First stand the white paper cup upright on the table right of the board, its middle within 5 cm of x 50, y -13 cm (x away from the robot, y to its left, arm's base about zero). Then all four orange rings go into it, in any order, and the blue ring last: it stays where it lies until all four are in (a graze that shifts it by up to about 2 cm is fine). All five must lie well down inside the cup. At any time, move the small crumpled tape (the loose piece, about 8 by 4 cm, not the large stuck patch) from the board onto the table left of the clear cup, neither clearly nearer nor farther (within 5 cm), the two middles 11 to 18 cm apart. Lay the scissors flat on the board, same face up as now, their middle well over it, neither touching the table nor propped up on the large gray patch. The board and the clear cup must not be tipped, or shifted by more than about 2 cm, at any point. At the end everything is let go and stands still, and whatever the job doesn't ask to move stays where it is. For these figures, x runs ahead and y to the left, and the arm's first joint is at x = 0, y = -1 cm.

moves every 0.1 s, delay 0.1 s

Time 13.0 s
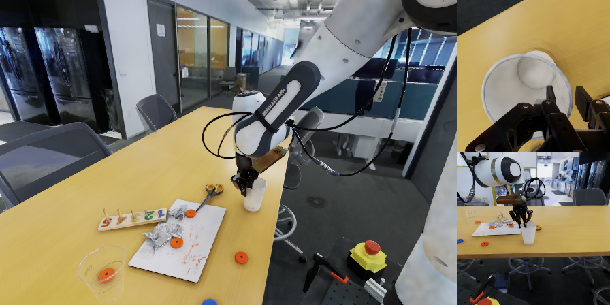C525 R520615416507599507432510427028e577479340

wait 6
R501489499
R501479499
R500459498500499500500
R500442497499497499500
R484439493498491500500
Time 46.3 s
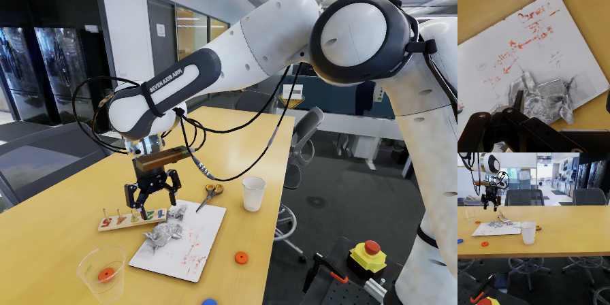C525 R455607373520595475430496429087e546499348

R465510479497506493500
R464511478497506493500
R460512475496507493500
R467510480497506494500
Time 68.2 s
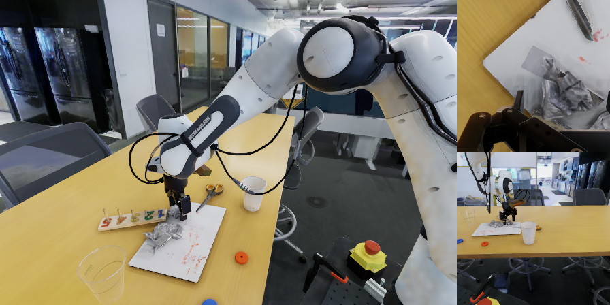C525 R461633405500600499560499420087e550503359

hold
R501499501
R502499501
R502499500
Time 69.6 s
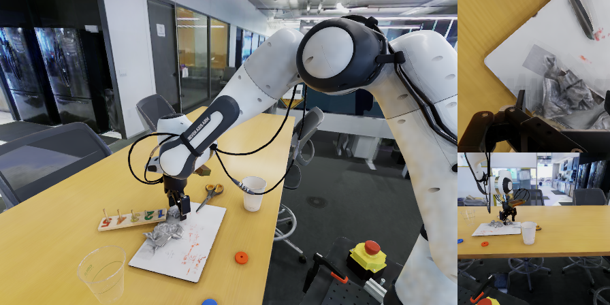C525 R460633405500600500560500420080e549503358

R501499499500500500460
R501499499500500500460
R502501499500500499460
R503502499500500499460
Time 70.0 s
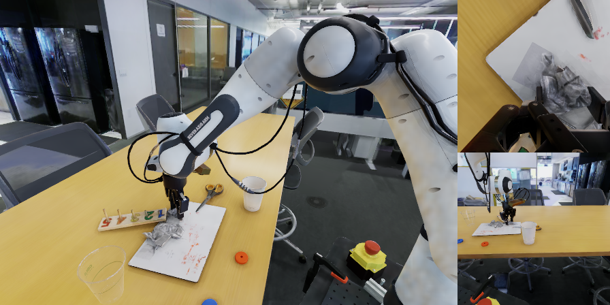C525 R460632405500600500560500420050e550503358

R503502499500500499460
R502502499500500499460
R502502499
R502502499
R502502499
R502502499
R502491498
R502480498
R493466482500503499490
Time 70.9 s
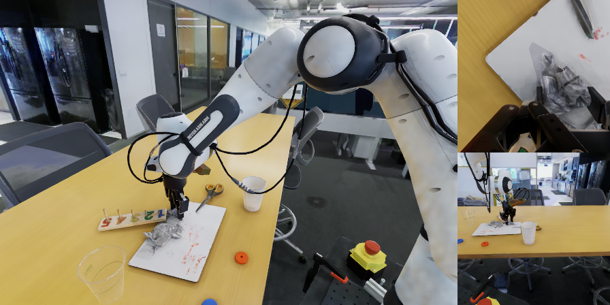C525 R460632405500600500560500420050e549503358

R484454467500506500490
R478455455499508500490
R477461450499509500490
R479468451498510500490
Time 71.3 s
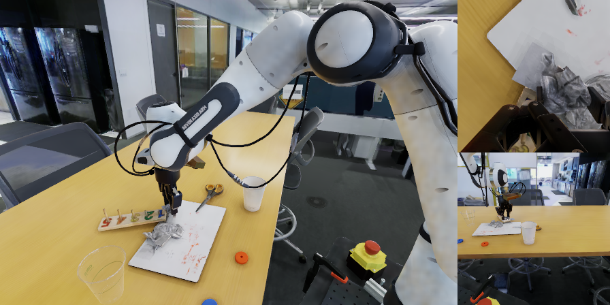C525 R456623400500600502559501419050e550499354

R486479463497509500490
R486482465497510500490
R485482465497510500490
R481480460497511501490
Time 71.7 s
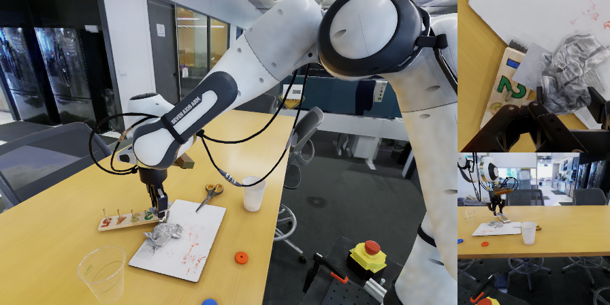C525 R450615387501600502553502415050e550495347

R482482465497509501490
R480481463497510501490
R479481463497510500490
R476480460497511500490
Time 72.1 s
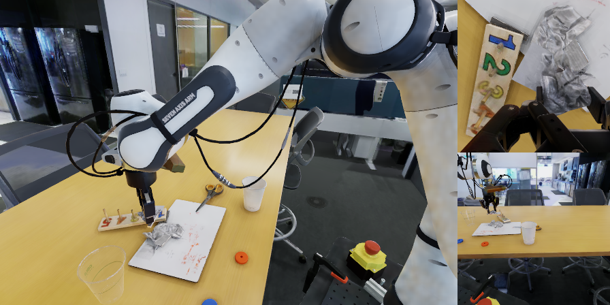C525 R446612378500600502549502413050e549494344

R479482466497510500490
R477483464497510500490
R477483463497511500490
R474483459497511500490
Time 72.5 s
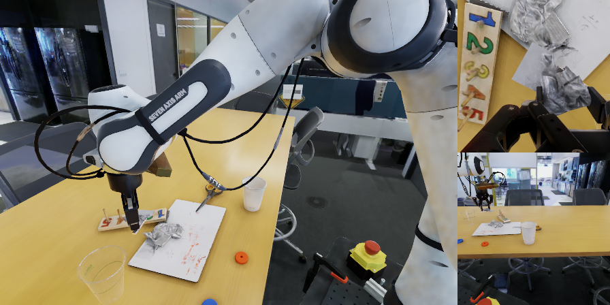C525 R440607366501600503541502409050e547494340

R477485465497510500490
R476487464497510500490
R474488463497510500490
R472489460497511500490
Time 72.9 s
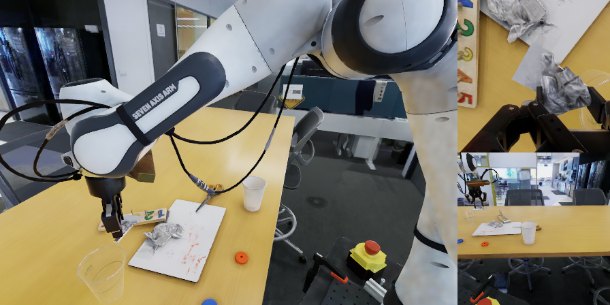C525 R435603356500600503535502406050e546494336

R474492466497509500490
R473494464497510500490
R471495463497510500490
R469495460497511500490
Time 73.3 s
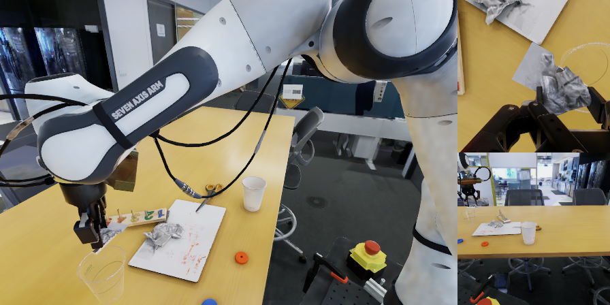C525 R430600345500600503528503404050e543495333

R472496466497509500490
R472497465497509499490
R471499465497510499490
R468499461498510499490
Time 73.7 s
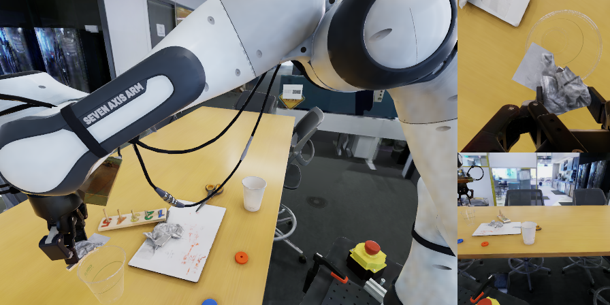C525 R424599335500600502522502403050e540497330

R472500467498509500490
R471505467498509500490
R471509467499509499490
R469512465499510499490
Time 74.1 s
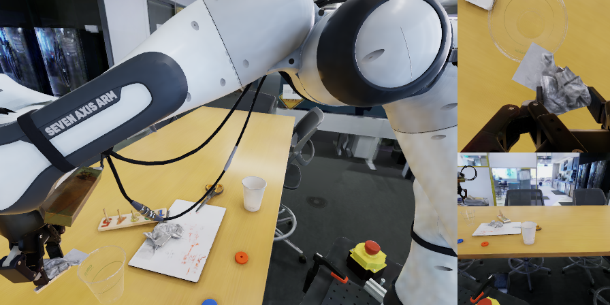C525 R418599323500600501515501401050e535502326

R473511471499508499490
R476522477499508499490
R479532484499508500490
R480541487500508500490
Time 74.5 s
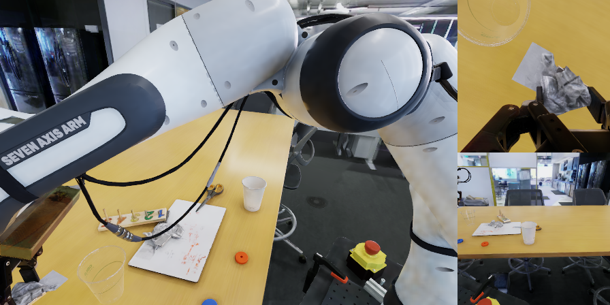C525 R413603313500600500510500400050e530508323

R482533492500507500490
R483536495500505501490
R485538499499504501490
R486540501499504502490
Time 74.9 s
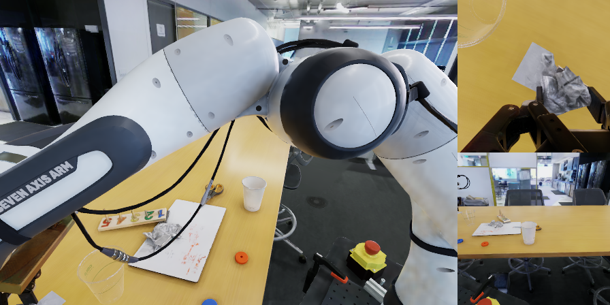C525 R411614310502600500506500400050e526515321

R488537502499504502490
R488533502500503502490
R489527501500503502490
R489522500500503502490
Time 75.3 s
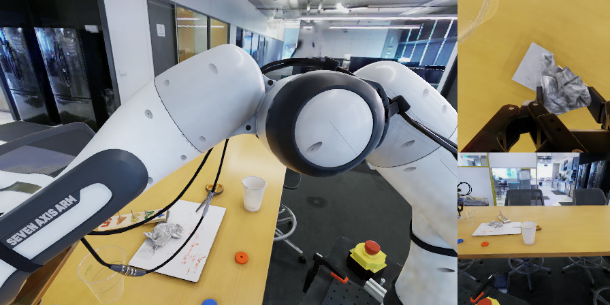C525 R411624310502600500506500400050e523520321

R490518500500503502490
R490515501500503501490
R490513501500503501490
R489512501499504502490
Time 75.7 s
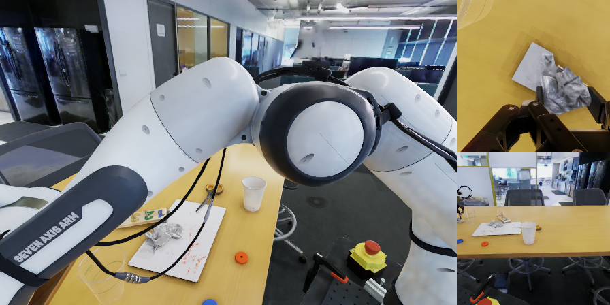C525 R411630310502600500506500400050e522522321

R489512501499504502490
R490512501499503502490
R490510501500503501490
R490508501500503501490
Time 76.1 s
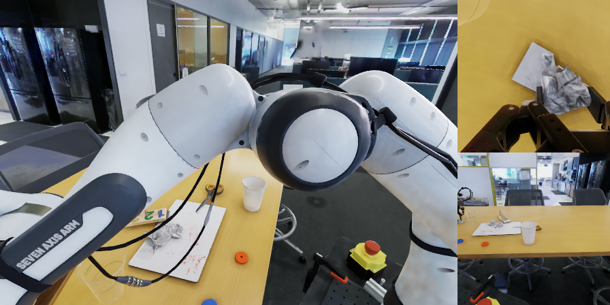C525 R410632310502600500506500400050e521524321

R490505501500503502490
R490503501500503502490
R491502501500503502490
R491502501500503501490
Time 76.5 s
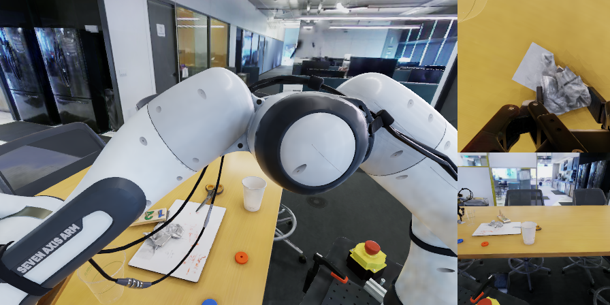C525 R410633310502600500506500400050e521524321

R492502501500503501490
R492503501500503501490
R492503502500503501490
R492503502500504501490
R492503502499504501490
R492503501499503501490
R492503501499503501490
R492503501499503501490
R492503501499503501490
R492503501499503501490
R492503501499503501490
R493503501499503501490
R495502500
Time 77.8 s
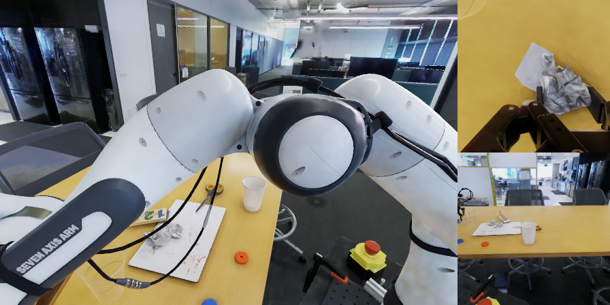C525 R409633310501600500505500400050e521525321

R497502500
R499502499
R500502499
R500502499
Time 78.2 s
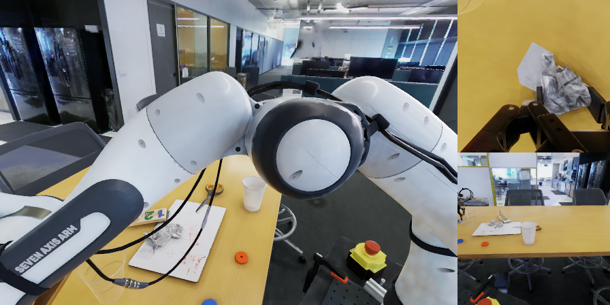C525 R408633310500600500504500400050e520526321

R500502499
R500502499
R500502499
R501502499500500499518
R501502499500500499518
R501502499500500499518
R501502499500500499512
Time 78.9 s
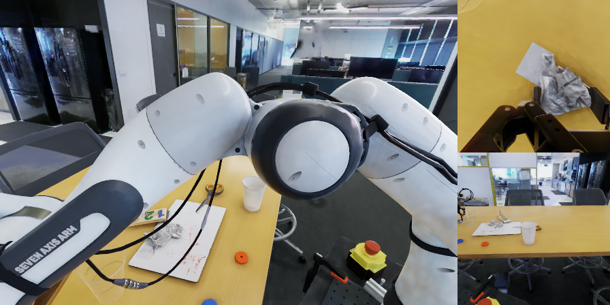C525 R408634310500600500503500400060e520526321

hold
R501499498
R502498498
R502498498
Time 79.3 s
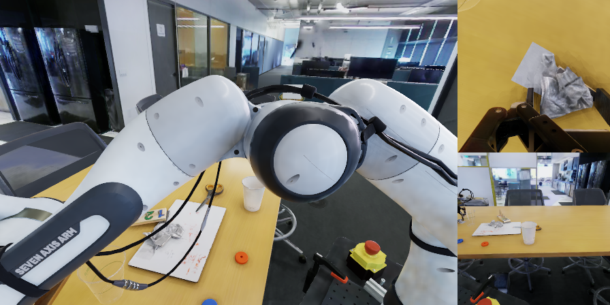C525 R407634310500600500503500400067e520527321

R502498499
R502498500
R502498500
R502499500
R502489500500500500520
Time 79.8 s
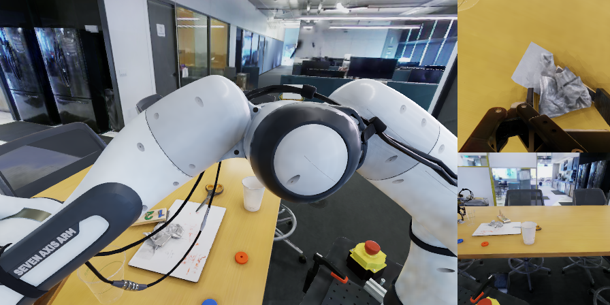C525 R407634310500600500503500400067e520527321

R502479499500500500520
R502459500500500500517
R504440500500500499508
R513427505500503499500
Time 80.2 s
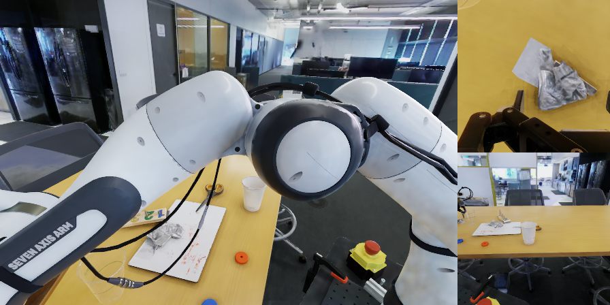C525 R407629310500600500503500400087e521525321

R522422508499506499500
R540431516499509499500
R557444522498510499500
R567463524498510498500
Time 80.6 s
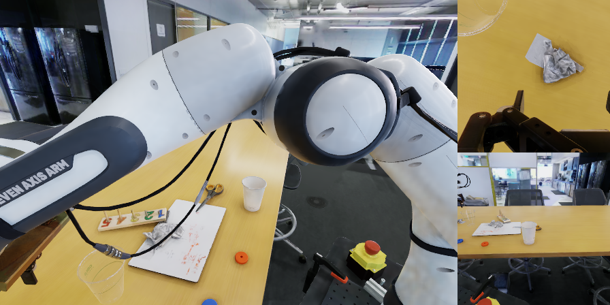C525 R408608313499600502498502400087e526514322

R571477523498510498500
R569485520498510499500
R554493512497507500500
R553495511497507501500
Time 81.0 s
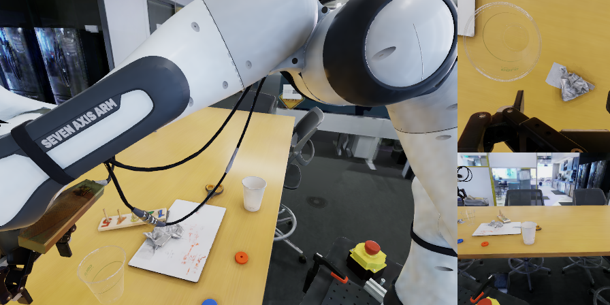C525 R422600321501600502489502401087e537500325

R553497513497508501500
R557497516498509502500
R548497513498507502500
R549497514498508502500
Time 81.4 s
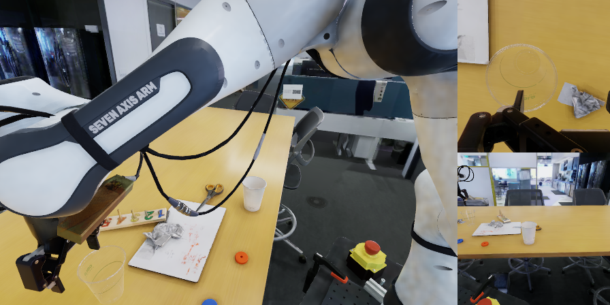C525 R433599325502600501483502402087e545492326

R551499515498509502500
R555500518498510502500
R546500514498508502500
R548501516499508502500
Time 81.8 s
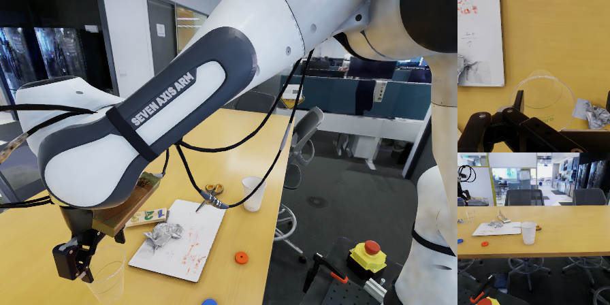C525 R444600330502600501476501403087e553486326

R549502516499509502500
R554504519499510502500
R545503515498508503500
R546504516498508503500
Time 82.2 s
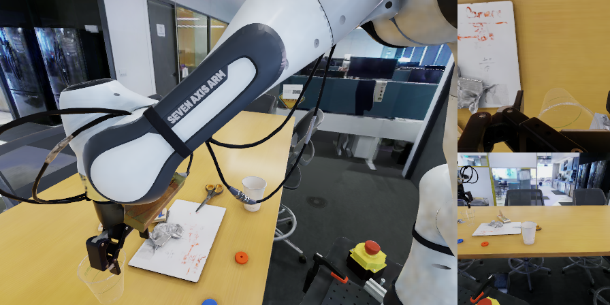C525 R454601335503600501469502405087e560482325

R548505517499509503500
R552507519499510503500
R543505515499508503500
R545506515499508503500
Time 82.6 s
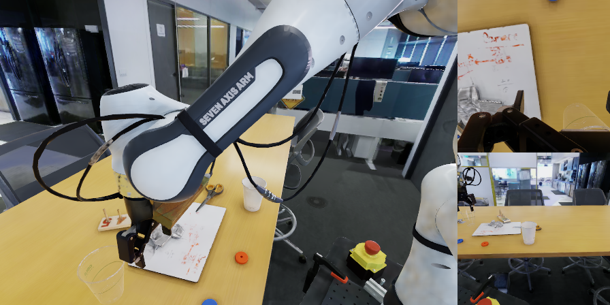C525 R465603340503600501462502407087e566479324

R546507516499509503500
R551509518499510503500
R542507515499508503500
R544508515499509503500
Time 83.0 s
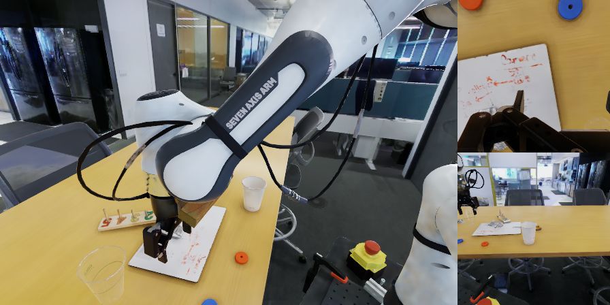C525 R475606345503600501456502410087e572477323

R545509515499509503500
R549512518499510503500
R541509514499508503500
R542511515499508503500
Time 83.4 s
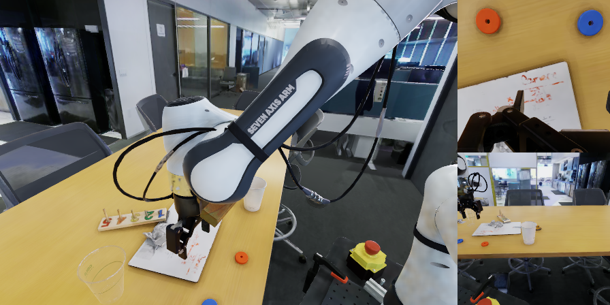C525 R485609350503600500450502414087e576475322

R543512515499508503500
R547516517500509503500
R539512514500507503500
R539514514500507503500
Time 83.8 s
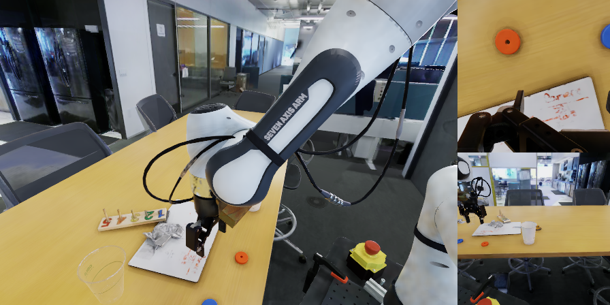C525 R495613355503600500444502417087e579474322

R540517514500507503500
R544521517500508503500
R538516513500506503500
R533520512500505503500
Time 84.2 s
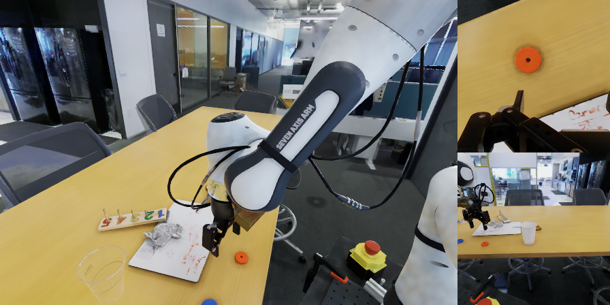C525 R503618358503600500439501421087e581474323

R528521509500504503500
R525523509500503503500
R523524508500503502500
R521522508
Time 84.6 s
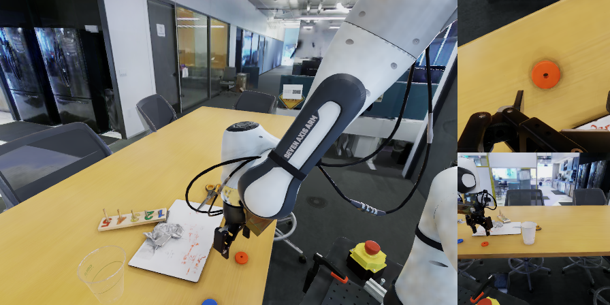C525 R509623361502600500435501424087e580474324

R516516507
R513514506
R511512505
R510512504
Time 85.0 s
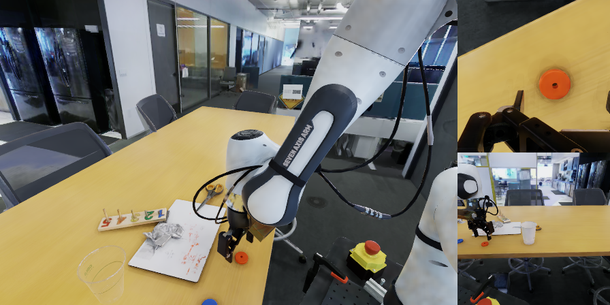C525 R512629362501600499433500426087e577476327

R510513504
R510513504
R510514504
R510511504
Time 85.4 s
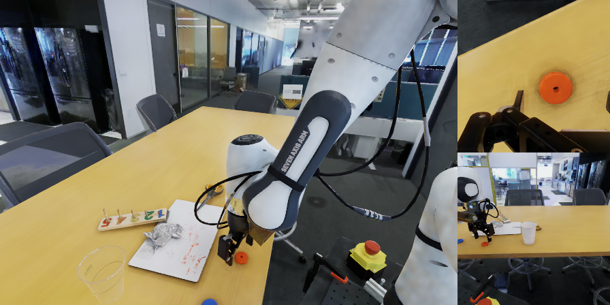C525 R512632362501600499433500425087e575476328

R510508505
R509505505
R509502505
R508502505
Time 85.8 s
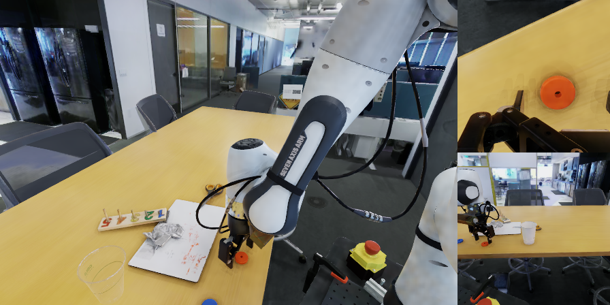C525 R513634362501600499434500425087e573477330

R508501505
R508501505
R508501505
R508501505
R508501505
R509502503
R508501501
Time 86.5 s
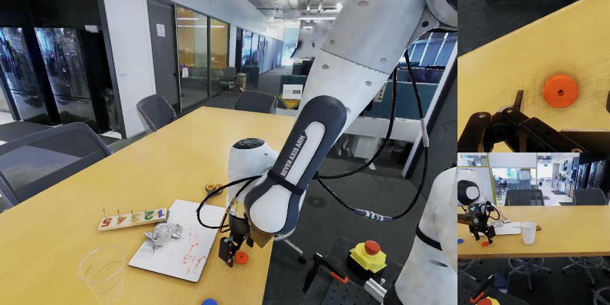C525 R513634363501600499433500426087e573477330

R505500500
R502499499
R502499500
R502499500
R502499500
R502499500
R502499500
R502499500
R502499500
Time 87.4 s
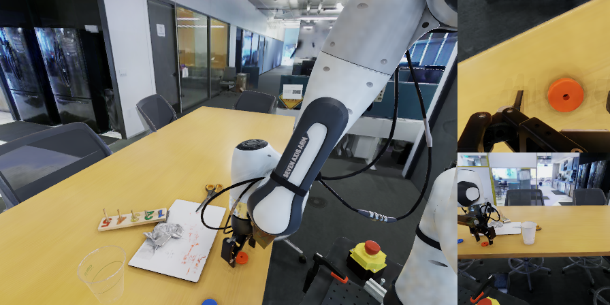C525 R514634363500600500433500426087e573477330

hold
hold
R500498500
R500498500
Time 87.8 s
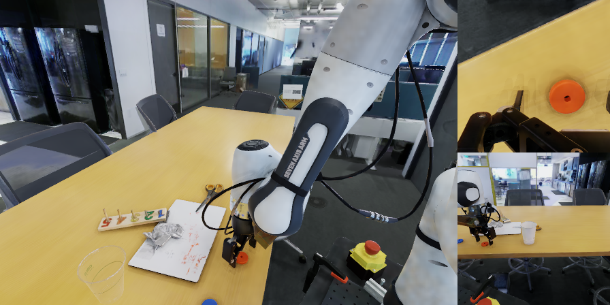C525 R515634363500600500433500425087e573477330

R500498499
R499498499500501500493
R497498498500501500493
R497498498500501500460
R497499498500501500460
R498499498500501500460
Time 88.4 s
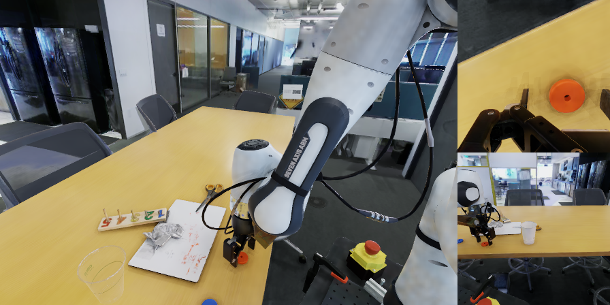C525 R515634363500600500433500425077e574477330

R498499498500501500460
R498499498500501500460
R498499498500501500460
R498499498500501500460
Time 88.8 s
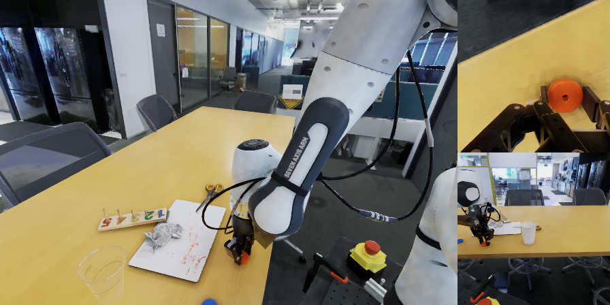C525 R515634363500600500433500425039e574477330

R498499498500501500463
R498499498500501500463
R498499498500501500463
R498499498
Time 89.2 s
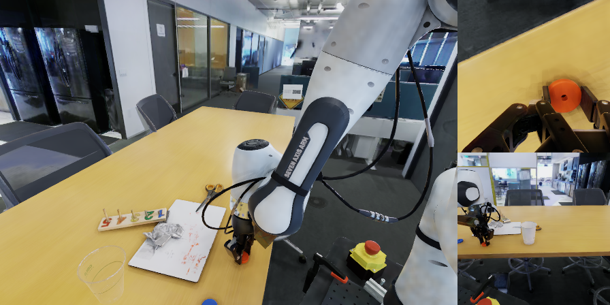C525 R515634363500600500433500425037e574477330

R498499498
R498500498
R499500498
R499491499
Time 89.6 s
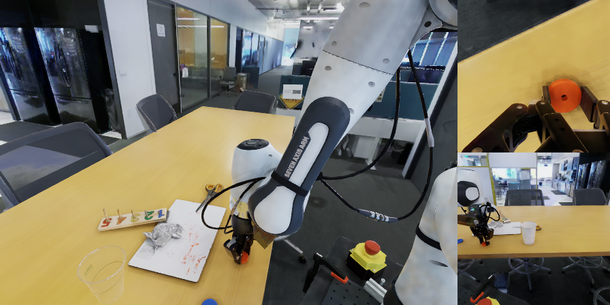C525 R514634363500600500433500426037e574477330

R500481499
R502465509500505499490
R505451517499509499490
R509445534499515500490
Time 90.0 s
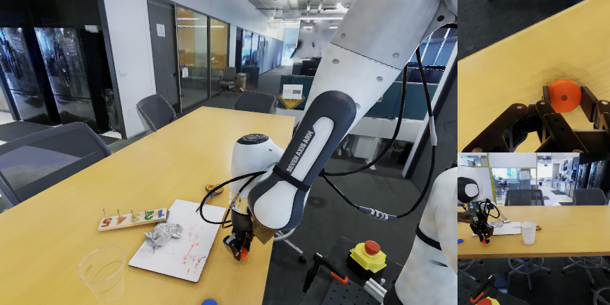C525 R514629364500600501432500427037e578476327

R513445548499519500490
R515455552499520500490
R514466550498519500490
R512475546498518499490
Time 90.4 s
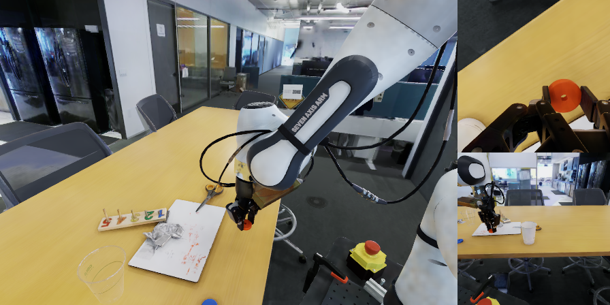C525 R517614377499600502420500439037e589473322

R507487531497513499490
R506489531497512499490
R507490534497513499490
R508488541497515499490
